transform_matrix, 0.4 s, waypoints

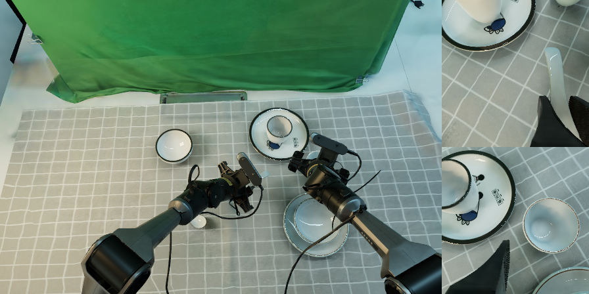R 387 -202 114, 51 -20 -83, -41 -91 -3, 93. L 353 -15 73, 39 -48 -78, -86 -49 -12, 23. Camera 30 37 971, 44 2 -90, 1 -100 -2
right matrix: 0.752 -0.414 0.513 0.387 -0.362 -0.910 -0.205 -0.202 0.551 -0.031 -0.834 0.114; gripper: 0.093
left matrix: 0.329 -0.862 0.387 0.353 -0.722 -0.493 -0.485 -0.015 0.609 -0.120 -0.784 0.073; gripper: 0.023

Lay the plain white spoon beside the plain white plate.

right matrix: 0.759 -0.550 0.348 0.380 -0.578 -0.816 -0.029 -0.168 0.299 -0.179 -0.937 0.133; gripper: 0.094
left matrix: 0.363 -0.797 0.482 0.351 -0.696 -0.576 -0.428 -0.042 0.619 -0.180 -0.764 0.083; gripper: 0.000
